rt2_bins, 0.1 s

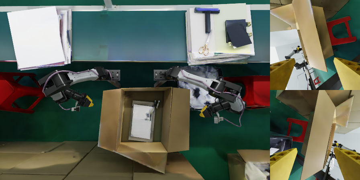R -274 -473 -9, -42 75 -52, -21 48 86, 90. L -205 337 -5, -41 -78 -47, 25 39 -88, 94. Camera -192 -11 1021, 8 2 -100, 0 -100 -2

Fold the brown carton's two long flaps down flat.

0 130 137 114 138 130 126 9 128 118 115 121 130 132 0
